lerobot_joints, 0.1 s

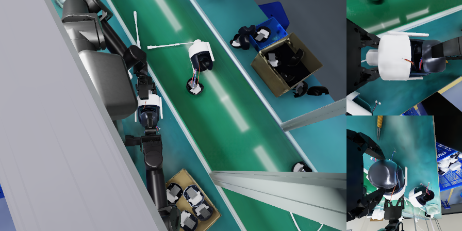R joints -23 -44 92 -110 66 2 23, 122 64 94, 7 70 -72, 20 69 69, 102. L joints 6 64 -54 -122 -23 35 -41, 143 219 47, -4 -21 -98, -98 18 0, 61. Camera 183 -213 1206, 6 23 -97, 97 -26 0
{"right_j1.pos": -23.1, "right_j2.pos": -43.5, "right_j3.pos": 91.9, "right_j4.pos": -110.3, "right_j5.pos": 65.5, "right_j6.pos": 2.0, "right_j7.pos": 23.1, "right_grip.pos": 99, "left_j1.pos": 5.7, "left_j2.pos": 64.5, "left_j3.pos": -54.4, "left_j4.pos": -122.2, "left_j5.pos": -22.7, "left_j6.pos": 34.8, "left_j7.pos": -40.7, "left_grip.pos": 59}

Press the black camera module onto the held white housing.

{"right_j1.pos": -23.1, "right_j2.pos": -42.4, "right_j3.pos": 92.1, "right_j4.pos": -108.9, "right_j5.pos": 65.7, "right_j6.pos": 2.1, "right_j7.pos": 23.0, "right_grip.pos": 59, "left_j1.pos": 5.7, "left_j2.pos": 64.5, "left_j3.pos": -54.4, "left_j4.pos": -122.2, "left_j5.pos": -22.7, "left_j6.pos": 34.8, "left_j7.pos": -40.7, "left_grip.pos": 20}
